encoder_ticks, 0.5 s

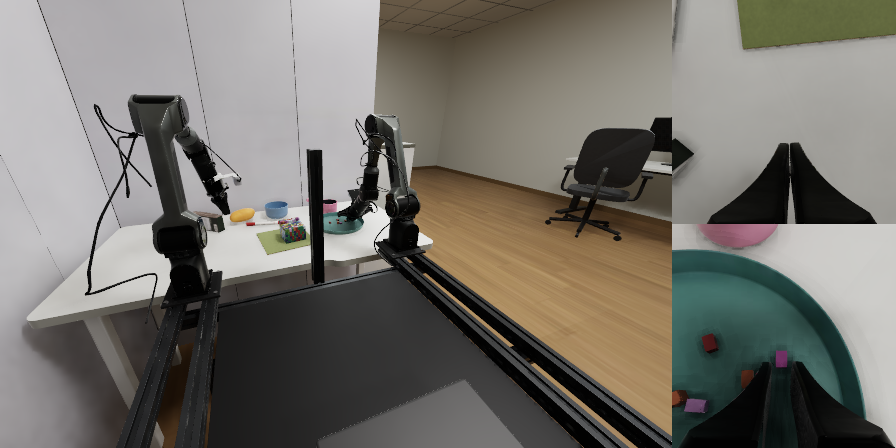R joints 3 113 -26 3 -39 -2, 355 -291 15, 69 2 -73, 2 -100 0, 13. L joints -4 101 -65 -16 60 89, 313 219 135, 0 -25 -97, -100 -6 2, 0. Camera -613 165 442, 85 -34 -39, -37 -93 0
2086,3336,1755,2085,1608,2023,13,2005,3199,1307,1867,2729,3061,0

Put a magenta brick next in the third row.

2083,3340,1748,2079,1613,2022,12,2005,3199,1307,1867,2729,3061,0
